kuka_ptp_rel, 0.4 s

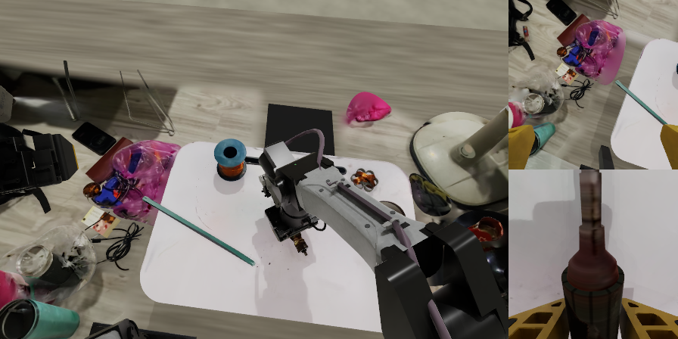R joints 34 112 74 -56 0 1, 278 -44 29, -5 -3 -100, 54 -84 0, 31. L joints 32 76 97 -84 7 11, 240 356 312, 44 14 -89, 33 -94 1, 94. Camera 90 15 696, 43 5 -90, 12 -99 0

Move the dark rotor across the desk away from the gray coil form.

R: PTP_REL {A1 0.04, A2 1.17, A3 -2.25, A4 3.69, A5 0.03, A6 0.16}
R: GRIP(0.0)
